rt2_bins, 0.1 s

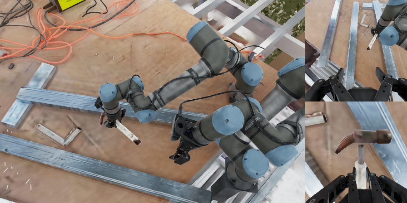R 676 121 111, 0 0 -100, -54 -84 0, 29. L 374 311 420, 46 -1 -89, -2 -100 0, 88. Camera 393 636 1287, 9 -50 -86, -99 -17 0

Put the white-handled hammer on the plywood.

0 120 141 126 129 128 134 254 128 128 128 128 128 128 0
